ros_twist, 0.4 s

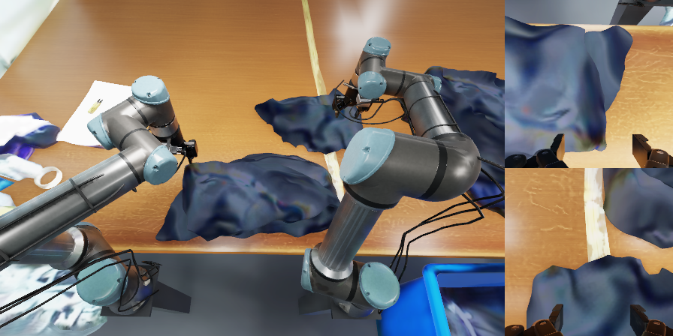R 635 -408 204, 0 0 -100, 3 100 0, 74. L 366 216 267, 1 1 -100, -1 100 1, 75. Camera -100 -21 1004, 51 -1 -86, 1 -100 1

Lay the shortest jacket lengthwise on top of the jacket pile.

right_twist: {linear: {x: 0.099, y: -0.156, z: -0.111}, angular: {x: 0.00, y: 0.00, z: -0.01}}
right_gripper: {position: 0.075}
left_twist: {linear: {x: 0.000, y: 0.000, z: 0.000}, angular: {x: 0.00, y: 0.00, z: 0.00}}
left_gripper: {position: 0.075}
